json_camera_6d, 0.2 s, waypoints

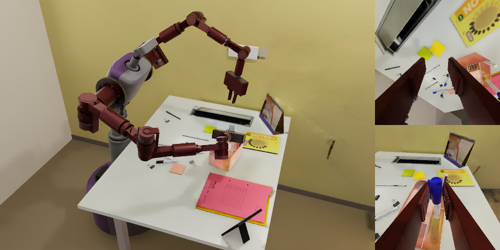R 252 52 1823, 31 -5 95, 94 16 -30, 18. L 273 -156 2038, -13 81 57, 54 54 -65, 33. Camera 1279, 0 -83 -56
{"right": {"position": [0.252, 0.052, 1.823], "rotation": [0.135, -0.987, -0.092, 0.940, 0.156, -0.303], "gripper": 0.018}, "left": {"position": [0.273, -0.156, 2.038], "rotation": [0.834, -0.221, 0.505, 0.536, 0.539, -0.649], "gripper": 0.033}}

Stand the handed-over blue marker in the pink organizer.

{"right": {"position": [0.251, 0.063, 1.831], "rotation": [0.138, -0.986, -0.089, 0.940, 0.159, -0.301], "gripper": 0.010}, "left": {"position": [0.272, -0.156, 2.038], "rotation": [0.835, -0.220, 0.505, 0.535, 0.540, -0.649], "gripper": 0.033}}
